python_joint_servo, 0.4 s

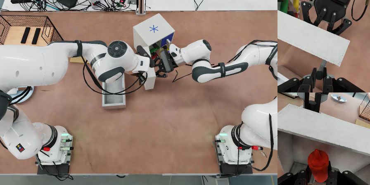R joints -41 82 72 -130 -77 160 -43, 381 -47 130, -9 78 -62, 90 33 28, 34. L joints -48 4 -11 -132 4 153 -7, 319 21 207, 16 -25 -96, -82 -57 1, 17. Camera -90 27 1044, 34 0 -94, 0 -100 0
right.servo_j([-0.716, 1.424, 1.256, -2.270, -1.346, 2.791, -0.743])
right.gripper.move(0.034)
left.servo_j([-0.846, 0.076, -0.185, -2.304, 0.078, 2.670, -0.121])
left.gripper.move(0.017)

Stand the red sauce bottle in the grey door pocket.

right.servo_j([-0.679, 1.397, 1.246, -2.237, -1.364, 2.824, -0.729])
right.gripper.move(0.000)
left.gripper.move(0.000)
